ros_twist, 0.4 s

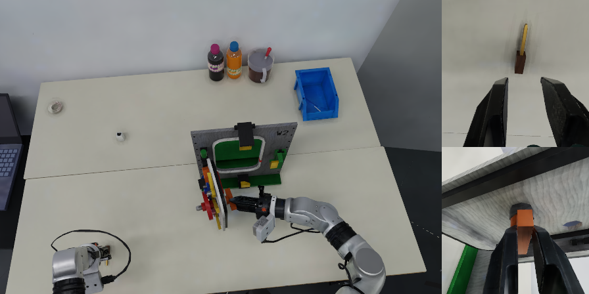R 325 -14 184, 26 94 -20, 39 8 92, 11. L 251 367 60, 25 2 -97, -12 99 -1, 28. Camera 79 22 1017, 44 -2 -90, -8 -100 -2

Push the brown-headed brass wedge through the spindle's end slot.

right_twist: {linear: {x: 0.000, y: 0.000, z: 0.000}, angular: {x: 0.00, y: 0.00, z: 0.00}}
right_gripper: {position: 0.000}
left_twist: {linear: {x: 0.007, y: 0.002, z: -0.039}, angular: {x: 0.03, y: -0.38, z: -0.14}}
left_gripper: {position: 0.027}
